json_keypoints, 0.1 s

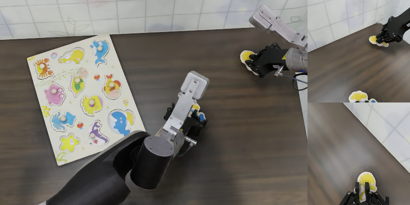R 569 -255 48, 39 43 -81, 75 -66 1, 11. L 447 -87 49, 58 -41 -71, -56 -83 3, 11. Camera 163 23 978, 32 -3 -95, -8 -100 0
{"right": {"points": [521.9, -306.9, 145.2, 557.1, -244.8, 47.5, 580.5, -265.4, 47.7]}, "left": {"points": [378.3, -37.6, 133.9, 438.7, -99.6, 49.4, 456.2, -73.5, 48.6]}}

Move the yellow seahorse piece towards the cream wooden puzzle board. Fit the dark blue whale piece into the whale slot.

{"right": {"points": [509.5, -262.5, 146.1, 557.0, -209.6, 49.0, 570.1, -225.2, 49.0]}, "left": {"points": [390.9, 24.7, 134.2, 444.2, -42.4, 49.6, 458.3, -28.2, 49.6]}}
